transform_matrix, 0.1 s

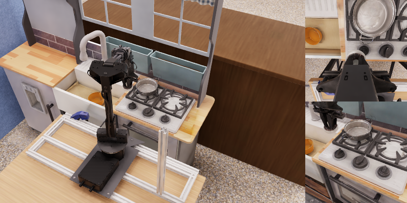R 264 91 114, 2 1 -100, -1 -100 -1, 12. Camera -512 -405 905, 64 31 -70, 45 -89 1
matrix: 1.000 -0.010 0.019 0.264 -0.010 -1.000 0.006 0.091 0.019 -0.006 -1.000 0.114; gripper: 0.012

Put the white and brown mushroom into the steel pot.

matrix: 1.000 -0.016 0.007 0.295 -0.016 -1.000 -0.004 0.075 0.007 0.004 -1.000 0.111; gripper: 0.000
